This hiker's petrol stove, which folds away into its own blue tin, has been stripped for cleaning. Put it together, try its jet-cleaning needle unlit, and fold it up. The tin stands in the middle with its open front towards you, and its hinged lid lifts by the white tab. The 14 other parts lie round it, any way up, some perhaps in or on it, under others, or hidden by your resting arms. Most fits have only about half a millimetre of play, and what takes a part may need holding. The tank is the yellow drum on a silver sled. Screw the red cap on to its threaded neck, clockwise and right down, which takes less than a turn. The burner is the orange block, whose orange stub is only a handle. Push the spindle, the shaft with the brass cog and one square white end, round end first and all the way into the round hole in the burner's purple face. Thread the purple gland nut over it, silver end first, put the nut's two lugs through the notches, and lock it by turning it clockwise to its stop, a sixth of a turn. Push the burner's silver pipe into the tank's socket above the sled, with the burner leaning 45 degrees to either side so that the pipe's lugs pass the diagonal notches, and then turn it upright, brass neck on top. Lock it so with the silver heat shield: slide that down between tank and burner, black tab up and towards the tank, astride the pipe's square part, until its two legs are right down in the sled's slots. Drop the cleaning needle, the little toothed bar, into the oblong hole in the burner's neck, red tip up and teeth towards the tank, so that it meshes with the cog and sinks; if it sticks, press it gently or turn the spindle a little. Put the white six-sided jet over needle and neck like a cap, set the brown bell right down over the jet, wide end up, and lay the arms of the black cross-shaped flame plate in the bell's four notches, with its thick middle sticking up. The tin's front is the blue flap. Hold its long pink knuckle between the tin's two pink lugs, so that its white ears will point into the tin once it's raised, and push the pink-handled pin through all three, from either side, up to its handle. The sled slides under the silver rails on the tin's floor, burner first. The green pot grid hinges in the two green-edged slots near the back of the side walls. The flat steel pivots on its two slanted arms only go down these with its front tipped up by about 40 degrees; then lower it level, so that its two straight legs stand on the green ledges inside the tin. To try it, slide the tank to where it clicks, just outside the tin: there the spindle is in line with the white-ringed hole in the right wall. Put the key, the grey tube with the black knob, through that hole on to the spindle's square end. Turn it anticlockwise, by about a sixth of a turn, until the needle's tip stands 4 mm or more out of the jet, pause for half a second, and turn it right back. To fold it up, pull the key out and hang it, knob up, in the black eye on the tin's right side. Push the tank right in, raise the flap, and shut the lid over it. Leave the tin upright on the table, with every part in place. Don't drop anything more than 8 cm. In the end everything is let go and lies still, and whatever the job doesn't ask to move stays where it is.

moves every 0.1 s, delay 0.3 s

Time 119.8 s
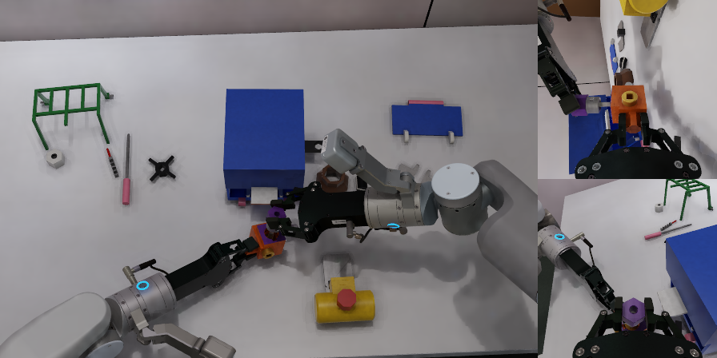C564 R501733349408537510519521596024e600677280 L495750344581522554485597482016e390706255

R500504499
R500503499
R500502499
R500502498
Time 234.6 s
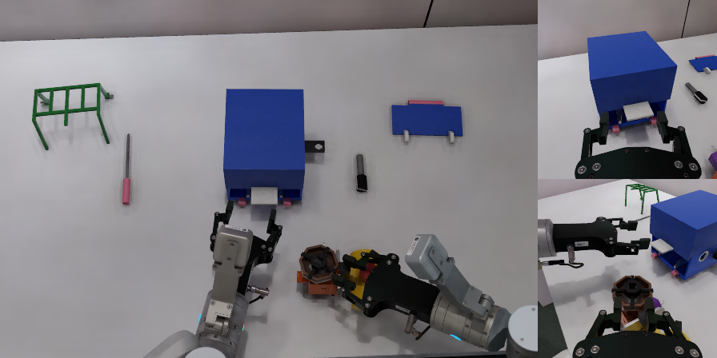C564 R525733329416529546550507586026e625683241 L497738355510518598599501490056e424736245

L502501504501496500500
L502501501
hold
hold
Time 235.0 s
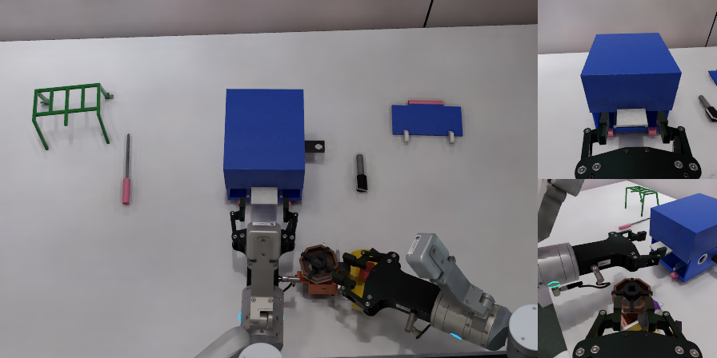C564 R525732330416529546550507586026e625682241 L500739357500517599600500500056e434738246

hold
L499504505
L499507508
L499508509
L499504506
L498503505
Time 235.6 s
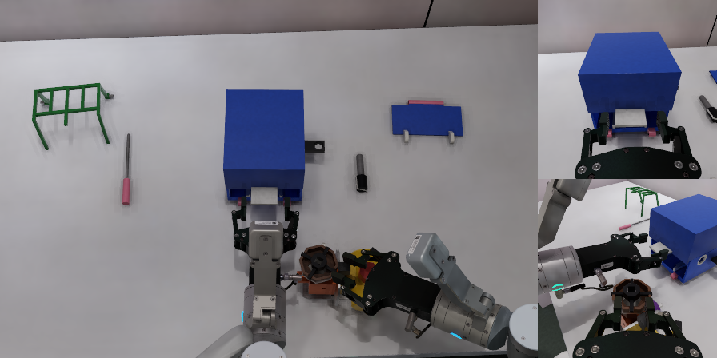C564 R525732330416529546550506586026e625682241 L500741359500517599600500500056e435738247

L499503505
L499505506e497496508
L499505506e496495509
L498504507
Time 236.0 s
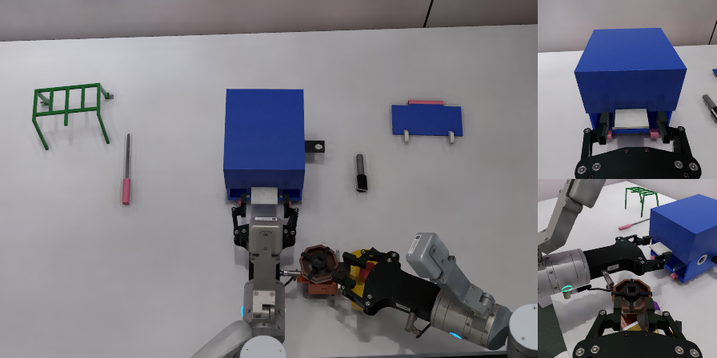C564 R525732330416529546550507586026e625682241 L500743361500517599600500500056e435737248

L498503504
L499502502499500500473
L500500500499500499473
L500500500500500500481
